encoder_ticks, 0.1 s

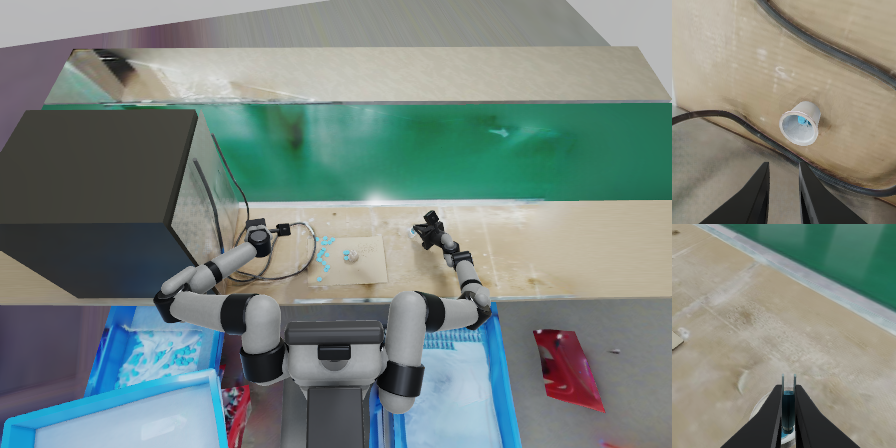R joints -24 48 -34 -61 42 -14 -41, 557 -309 58, 66 60 -45, 67 -75 0, 7. L joints -42 59 -58 -116 -19 58 -48, 473 275 127, 35 19 -92, -91 -19 -38, 16. Camera -193 -5 1337, 51 0 -86, 0 -100 0
1777,2596,1660,1354,2526,1894,1583,7,1574,2725,1390,727,1831,2708,1506,16

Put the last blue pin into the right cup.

1780,2591,1661,1361,2516,1887,1580,17,1574,2725,1390,727,1831,2708,1506,17
